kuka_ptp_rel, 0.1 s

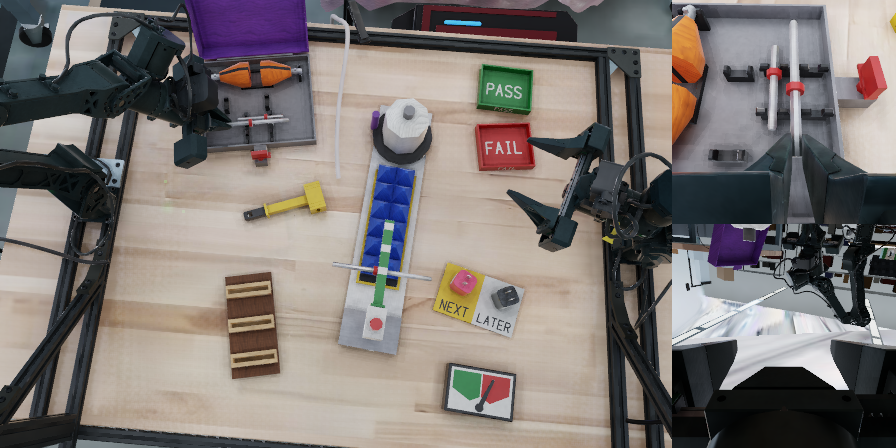R joints 0 1 0 4 19 -5, 56 -224 193, 32 95 3, -94 32 -8, 80. L joints 56 69 21 -11 29 38, 159 253 41, 10 -65 -75, -99 -17 1, 6. Camera -258 27 964, 26 2 -97, 8 -100 0

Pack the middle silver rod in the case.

L: PTP_REL {A1 -0.15, A2 0.29, A3 -0.29, A4 0.66, A5 -0.08, A6 -0.14}
L: GRIP(0.0)
